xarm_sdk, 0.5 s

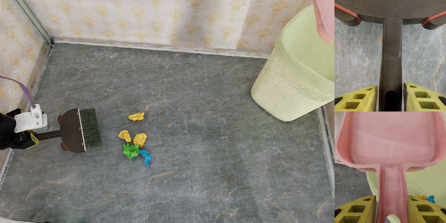R 452 -366 394, 85 23 -47, 22 -97 -7, 25. L 284 420 120, 2 -22 -97, -90 -42 8, 23. Camera 142 -1 757, 39 4 -92, 9 -100 0
right.set_servo_cartesian([452.0, -366.2, 394.5, -171.4, -61.7, 5.3])
right.set_gripper_position(225)
left.set_servo_cartesian([283.9, 420.1, 119.7, 175.3, -12.0, -64.1])
left.set_gripper_position(211)

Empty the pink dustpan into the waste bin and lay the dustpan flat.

right.set_servo_cartesian([396.5, -319.8, 386.7, -186.1, -60.4, 31.6])
right.set_gripper_position(0)
left.set_servo_cartesian([283.9, 420.1, 119.7, 175.2, -12.0, -64.1])
left.set_gripper_position(0)
